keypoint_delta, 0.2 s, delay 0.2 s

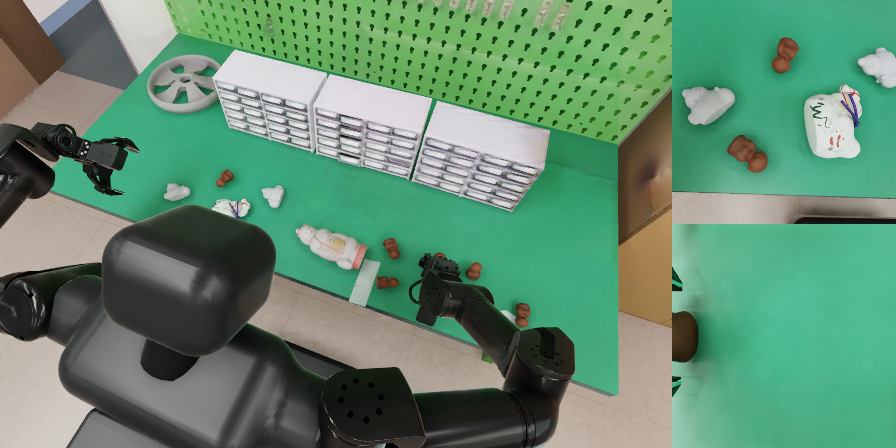R 293 1015 464, 24 74 63, -94 0 35, 55. L -533 811 620, 32 91 25, -28 34 -90, 107. Camera 1040, 0 87 50, 100 0 0

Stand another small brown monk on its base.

R497483492505499498496498502 L500500500
